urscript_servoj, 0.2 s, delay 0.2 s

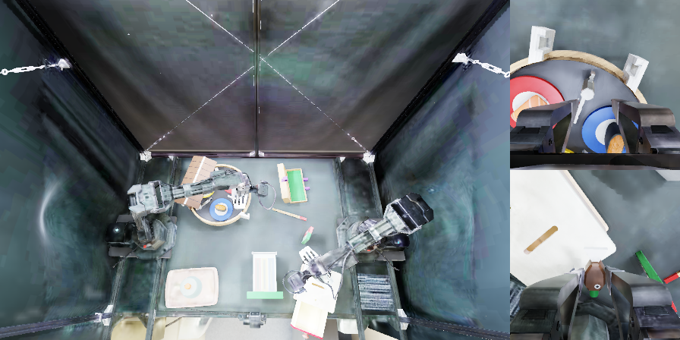R joints 29 -10 25 -1 78 -4, -135 -220 169, 5 -6 -100, 83 56 1, 19. L joints 20 16 -1 0 77 19, 143 77 147, -1 3 -100, -100 -1 1, 37. Camera -221 -1 1245, 42 1 -91, 1 -100 0
servoj([0.5052, -0.1792, 0.4348, -0.0197, 1.3619, -0.0748]) # right
rq_move(175) # right
servoj([0.3542, 0.2800, -0.0229, -0.0032, 1.3368, 0.3236]) # left
rq_move(104) # left

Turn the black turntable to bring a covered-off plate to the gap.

servoj([0.2589, -0.2866, 0.5374, -0.0239, 1.3397, -0.2208]) # right
rq_move(229) # right
servoj([0.3682, 0.2826, -0.0399, -0.0049, 1.3272, 0.3318]) # left
rq_move(108) # left
